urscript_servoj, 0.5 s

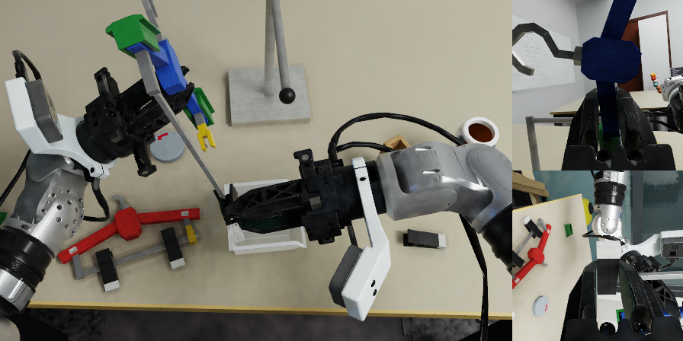R joints -72 -57 66 15 8 -64 23, 255 13 223, -12 96 -24, 11 25 96, 17. L joints -56 47 -53 26 -96 -29 -60, 357 68 289, 24 -80 55, -95 -32 -6, 15. Camera 68 -2 670, 46 0 -89, 0 -100 0
servoj([-1.2546, -0.9862, 1.1550, 0.2590, 0.1406, -1.1098, 0.3981]) # right
rq_move(201) # right
servoj([-0.9713, 0.8267, -0.9330, 0.4598, -1.6746, -0.4989, -1.0408]) # left
rq_move(209) # left

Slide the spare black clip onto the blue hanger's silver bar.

servoj([-1.2850, -0.9903, 1.1629, 0.2529, 0.1849, -1.0942, 0.4312]) # right
rq_move(255) # right
servoj([-0.9779, 0.8282, -0.9306, 0.4694, -1.6790, -0.4916, -1.0493]) # left
rq_move(255) # left
